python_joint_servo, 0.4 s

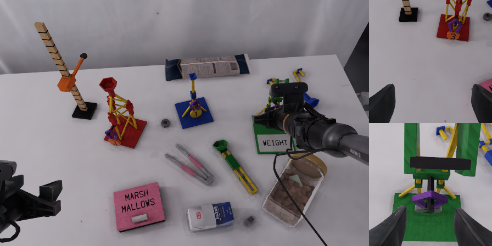R joints 16 106 -56 -84 10 94, 458 -240 77, 70 -4 -71, -4 -100 1, 46. L joints 23 47 -29 -42 43 56, 238 300 197, 74 -11 -66, -18 -98 -3, 70. Camera 3 5 707, 58 1 -82, -4 -100 -4
right.servo_j([0.285, 1.858, -0.978, -1.475, 0.167, 1.636])
right.gripper.move(0.046)
left.servo_j([0.410, 0.816, -0.514, -0.735, 0.754, 0.974])
left.gripper.move(0.070)

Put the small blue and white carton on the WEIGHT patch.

right.servo_j([0.238, 1.635, -0.847, -0.830, 0.196, 0.966])
left.servo_j([0.016, 1.042, -0.434, -0.149, 0.148, 0.555])
left.gripper.move(0.071)
